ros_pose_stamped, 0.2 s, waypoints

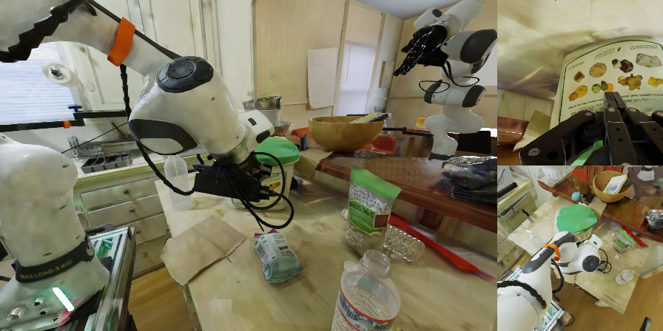R 487 -80 167, 50 47 -73, -68 73 0, 0. Camera 283 -509 381, 38 86 -34, 91 -41 -4
pose: {position: {x: 0.4871, y: -0.0802, z: 0.1672}, orientation: {x: -0.340, y: 0.865, z: 0.137, w: 0.343}}
gripper: {position: 0.0000}

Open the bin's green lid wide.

pose: {position: {x: 0.4893, y: -0.0798, z: 0.1728}, orientation: {x: -0.346, y: 0.856, z: 0.142, w: 0.356}}
gripper: {position: 0.0001}
